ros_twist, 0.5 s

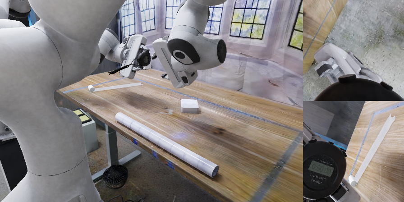R 493 -58 216, 4 94 -33, 35 -32 -88, 75. L 505 50 228, 0 -100 0, 47 0 88, 66. Camera -106 -632 418, 64 66 -39, 72 -69 0

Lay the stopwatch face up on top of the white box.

right_twist: {linear: {x: 0.001, y: 0.040, z: -0.002}, angular: {x: 0.24, y: -0.07, z: 0.07}}
right_gripper: {position: 0.075}
left_twist: {linear: {x: -0.001, y: 0.000, z: 0.000}, angular: {x: 0.00, y: 0.00, z: 0.00}}
left_gripper: {position: 0.058}
